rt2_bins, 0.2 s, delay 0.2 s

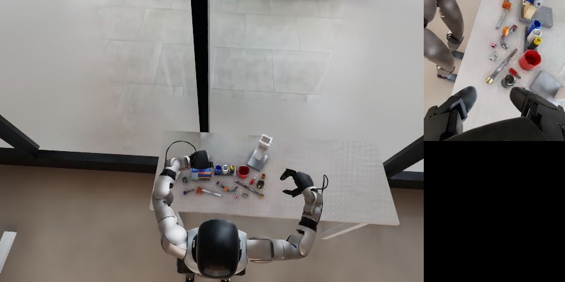R 289 -282 190, 0 64 -77, 97 19 16, 42, tips -13 57 129, -14 108 127, -47 42 59. L 382 86 134, 30 0 -95, 5 -100 2, 16, tips 5 73 122, 6 96 129, 45 42 56. Camera -99 14 1254, 48 3 -88, 6 -100 1

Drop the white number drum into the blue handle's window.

0 128 128 128 128 128 128 150 128 128 128 128 128 128 128 128 128 127 129 127 123 129 128 254 128 128 128 128 128 128 128 128 128
